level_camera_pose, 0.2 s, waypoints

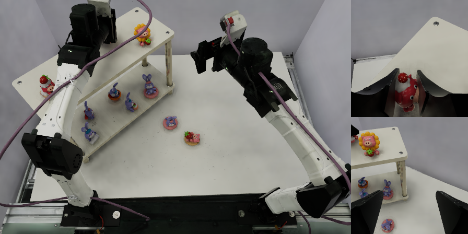R 90 534 550, -50 9 86, 86 -1 51, 82. L -219 566 684, 10 24 97, 99 8 -12, 28. Camera 952, 0 86 51, 100 0 0
R523633388450509586586499551082 L445642421510524597599508488028

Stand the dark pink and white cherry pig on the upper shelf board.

R523633388450509586586499551083 L447642422515522596598508483000
